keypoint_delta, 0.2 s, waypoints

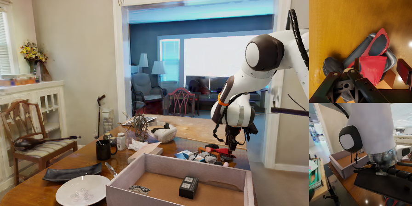R 405 464 1075, 1 95 32, -11 32 -94, 62. Camera 539, 0 19 98, 100 1 0

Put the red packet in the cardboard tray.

R501515515500501497500499506
